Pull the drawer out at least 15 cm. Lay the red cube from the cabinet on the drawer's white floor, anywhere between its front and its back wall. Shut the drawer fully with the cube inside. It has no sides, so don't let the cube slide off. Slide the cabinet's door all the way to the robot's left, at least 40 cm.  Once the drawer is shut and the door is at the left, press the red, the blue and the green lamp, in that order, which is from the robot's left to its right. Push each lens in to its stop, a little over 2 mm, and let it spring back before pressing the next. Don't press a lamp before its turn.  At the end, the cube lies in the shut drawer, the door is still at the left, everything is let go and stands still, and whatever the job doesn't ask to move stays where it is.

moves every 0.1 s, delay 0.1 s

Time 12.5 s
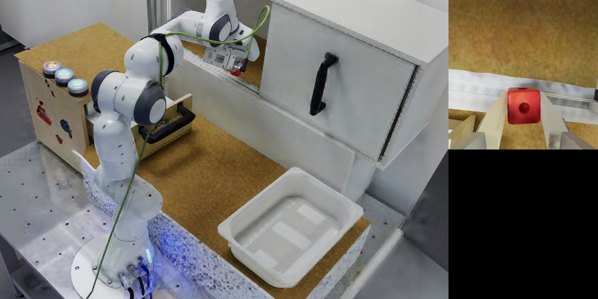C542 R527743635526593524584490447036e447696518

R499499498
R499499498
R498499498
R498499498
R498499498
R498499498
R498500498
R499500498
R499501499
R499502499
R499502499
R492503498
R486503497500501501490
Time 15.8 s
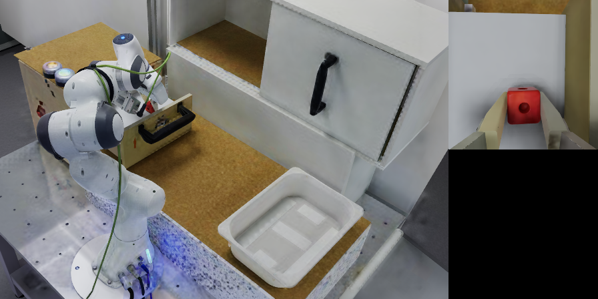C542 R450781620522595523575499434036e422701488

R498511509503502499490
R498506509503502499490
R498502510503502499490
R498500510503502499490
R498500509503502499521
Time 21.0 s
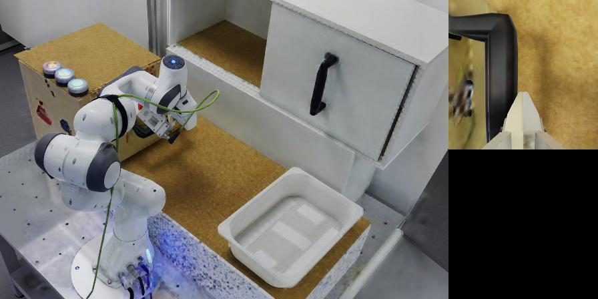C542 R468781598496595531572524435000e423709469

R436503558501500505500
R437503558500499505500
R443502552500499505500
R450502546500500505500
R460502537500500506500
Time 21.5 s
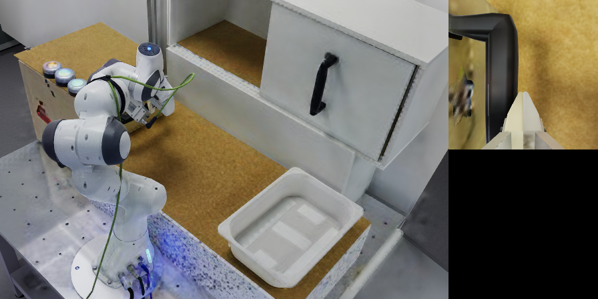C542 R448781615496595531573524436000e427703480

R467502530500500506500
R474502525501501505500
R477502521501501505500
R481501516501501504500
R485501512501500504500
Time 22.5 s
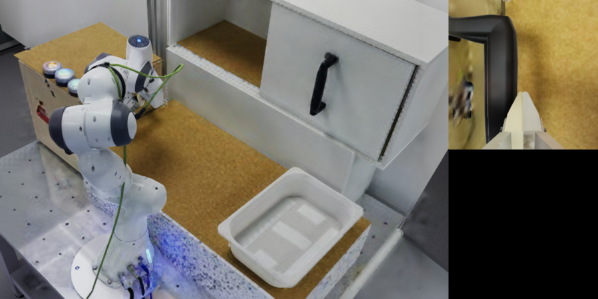C542 R438782625494595530572525435000e429699489

R492500504
R492500504
R492500504
R492500504
R492500504
R492500504
R492500504
R492500504
R492500504
R492500504
R497498500
R502496495
R517490483
R532484470502500501500
R554475456503499497500
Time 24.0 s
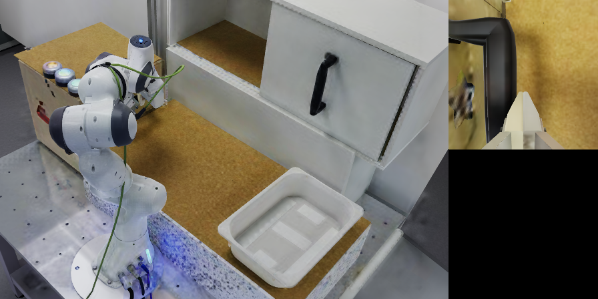C542 R440781625493595531571527435000e429699488

R569470443503499494500
R580468435504499490500
R584468432504500487500
R584469431504500486500
R582471432503500486500
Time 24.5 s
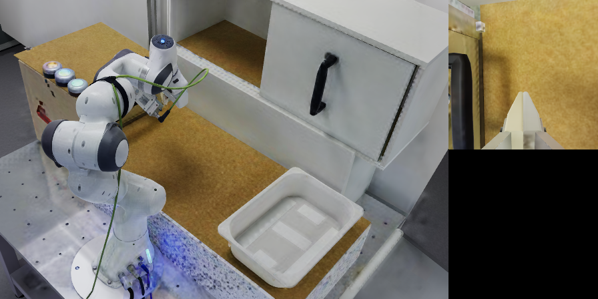C542 R465768612499593537571527435000e426705476

R580473433503500487500
R579474435503500487500
R579475436502499487500
R578474437502499487500
R579472439502499487500
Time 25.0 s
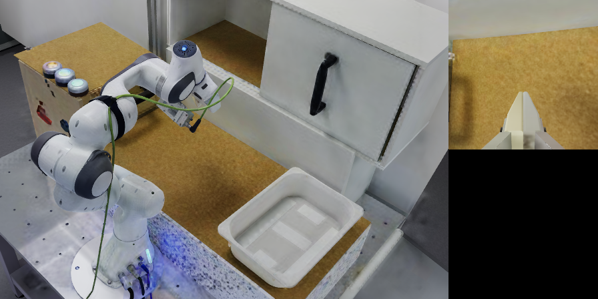C542 R496755592514588545573521435000e419712467

R579470441502500487500
R580470443502500487500
R580470445502500487500
R582471446501500487500
R584472447501500487500
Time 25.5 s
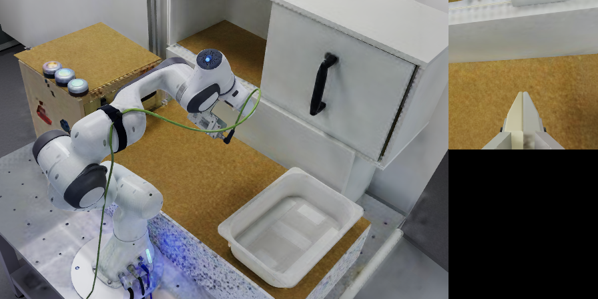C542 R525741573527582551574516435000e418713466

R585473448500500488500
R586473448500500488500
R586472449500500488500
R585472451500500488500
R584472454501499488500
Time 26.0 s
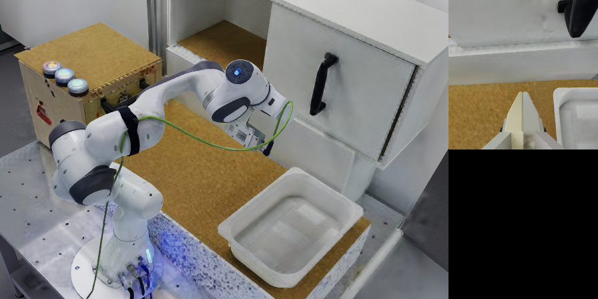C542 R555728554540573555574509433000e426709468

R582472456501499489500
R576475471501499490500
R571478484500499492500
R564483508499498494500
R560487525498498496500
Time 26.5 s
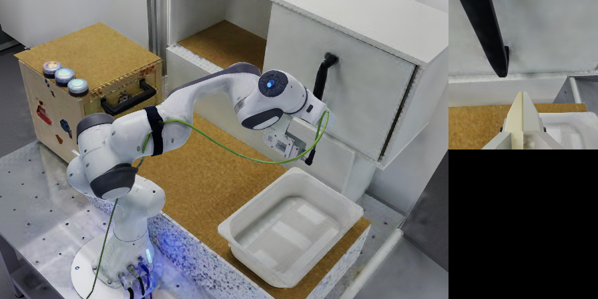C542 R583717542550565558573504432000e441705472

R550492536497498497500
R540496539496499498500
R520499533496500498500
R502501526496500498500
R490502517
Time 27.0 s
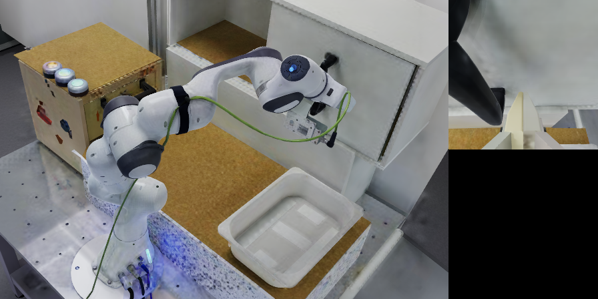C542 R596713557551564558574502433000e453700484

R483503510
R482506505
R480508504
R471508513
R463508521
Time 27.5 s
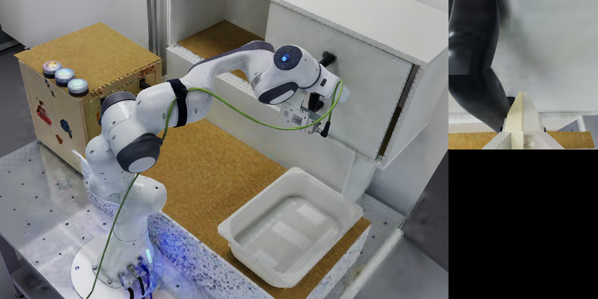C542 R592712564552564557573500432000e451699487

R447508534
R435507545
R426507553
R421507558
R420507558
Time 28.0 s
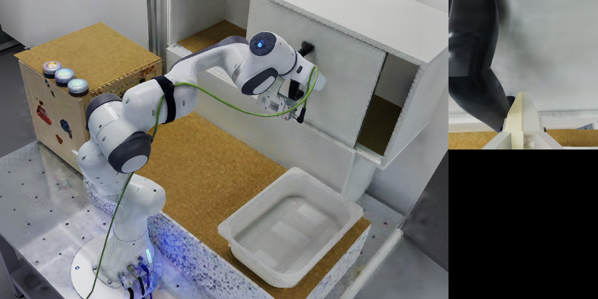C542 R575711579552564556573501432000e444699485

R421507556
R423507554
R426507552
R427507550
R429507548
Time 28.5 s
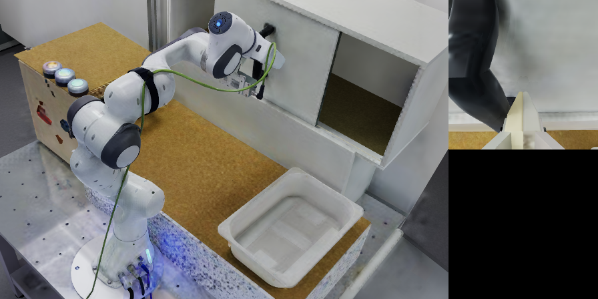C542 R547711604550564558575502433000e436699486

R430507547
R431507547
R438506542
R445506539498501498500
R461506528497501498500
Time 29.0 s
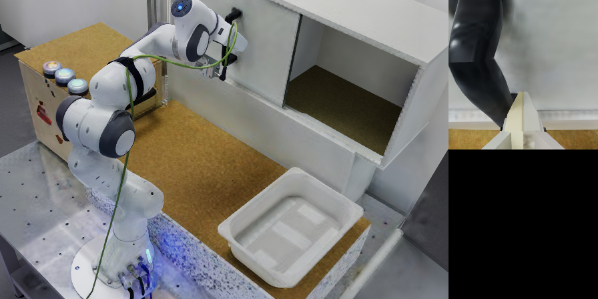C542 R519711626549563559575503434000e430699490

R475505520497502498500
R486504513497502498500
R492503509496503498500
R495503507496503498500
R495502506496503498500
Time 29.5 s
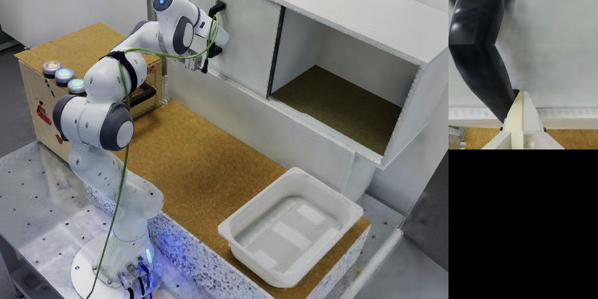C542 R507711635549563560576504435000e428698493

R496502506497501498500
R496502506497501498500
R496502506497500498500
R496502506497500498500
R496502506497500498500
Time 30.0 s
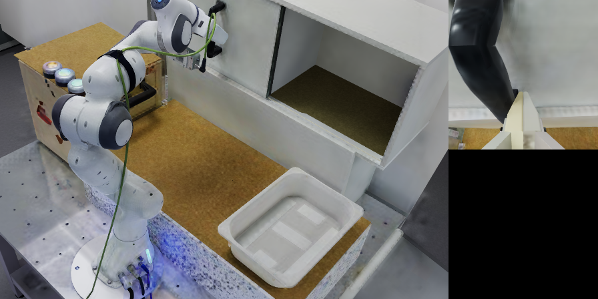C542 R507711635550564558574503433000e428698493

R496502507497500498500
R496502507497500498500
R496502507
R496502507
R496502507
R496502507
R496502507
R496502507
R499502501
R502502495
R500503485
R499502475
R485503462
R472504449497498499500
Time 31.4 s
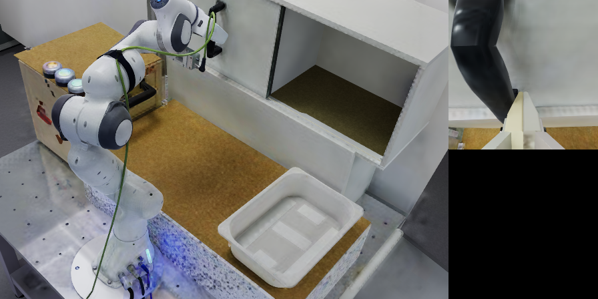C542 R506711634551564558574502433000e427699492

R454508448496495500500
R442512451496493500500
R430517465494488501500
R422522479493484501500
R417524490492480501500
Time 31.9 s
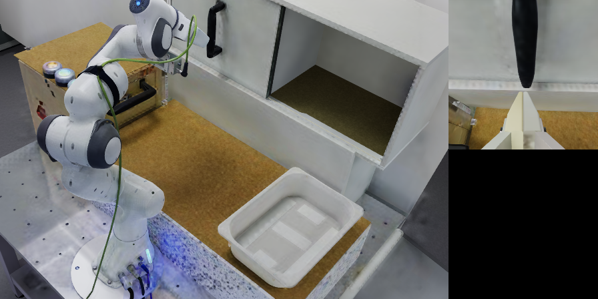C542 R487710625545565561579503439000e422704479

R415525497492479501500
R415525500491478501500
R416524502491478501500
R417523502491478501500
R417522504491478501500
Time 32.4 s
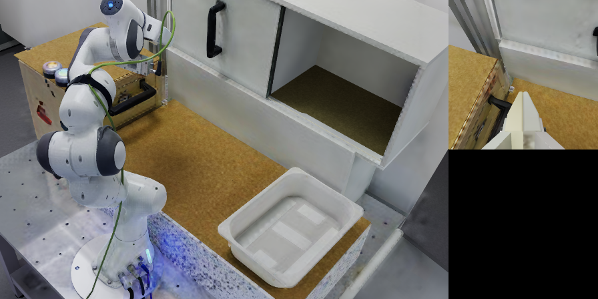C542 R450717628525570567593503462000e425707472

R418522506491478501500
R418520509491477501500
R418519512491477501500
R418517514492477501500
R417516515492477501500
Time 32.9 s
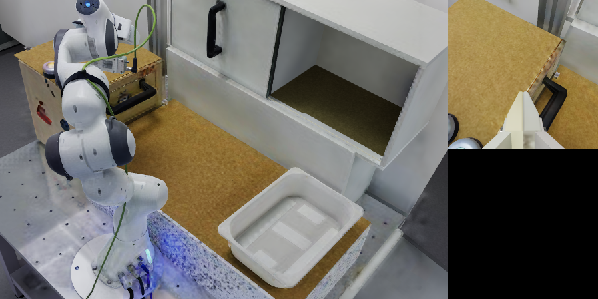C542 R415724631503575566599505489000e431704476

R417516517492477502500
R416515518493477502500
R416514520493476502500
R418514521494477501500
R420514522494478501500
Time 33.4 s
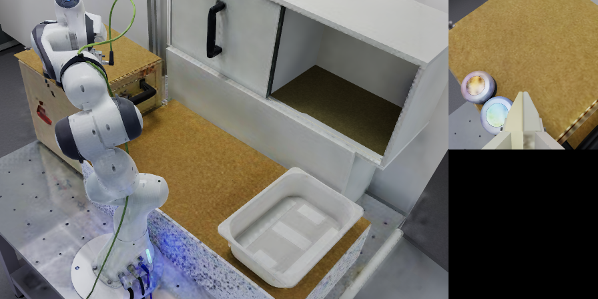C542 R380730635483580557598509517000e434699489

R435521520493481501500
R447528518492484500500
R468536515492488499500
R482540511492491498500
R494536508493494498500
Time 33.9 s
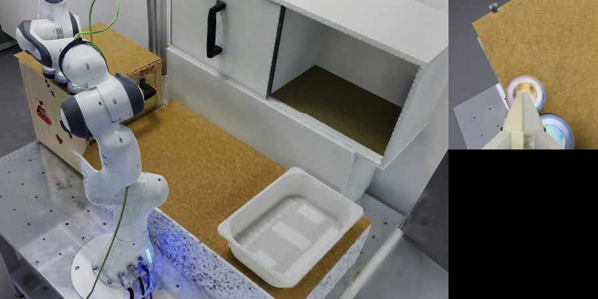C542 R356740639471585544593514534000e433696507

R500530505495496497500
R503522502496497498500
R505517501497497497500
R506514500498497497500
R507514500498497497500
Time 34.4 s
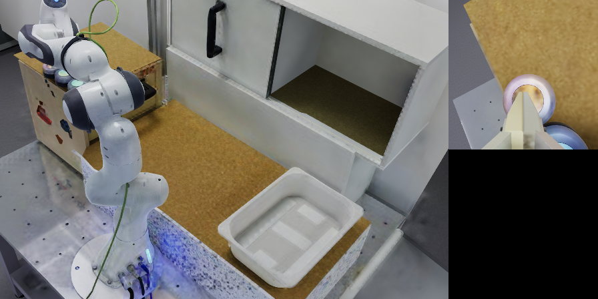C542 R354751641471588537592516535000e432696514

R507510499499497497500
R508508499499498498500
R508508499499498497500
R508508499499498497500
R508508499499498497500
R508508499499498497500
R508508499499498498500
R508508499
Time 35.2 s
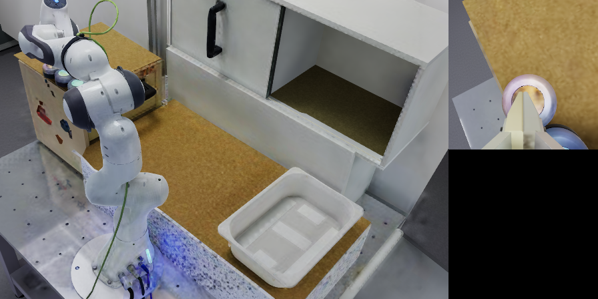C542 R354752641471589536592516536000e432696515

R508508499
R508508499
R508508499
R508508499
R508507499
R508502498500501499500
R509496498
R511483496504501499500
R513471495506501499500
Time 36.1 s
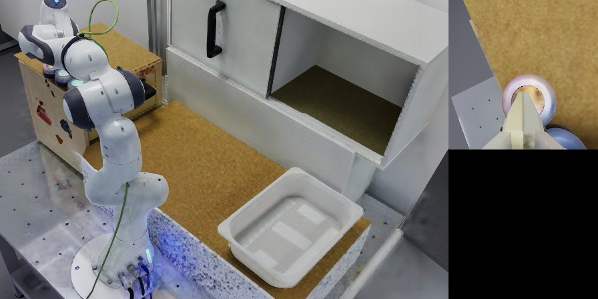C542 R354752641471588536591515538000e432696515

R519467488508503498500
R525467482508504497500
R535475471508505495500
R544483462508506494500
R545493462506506493500
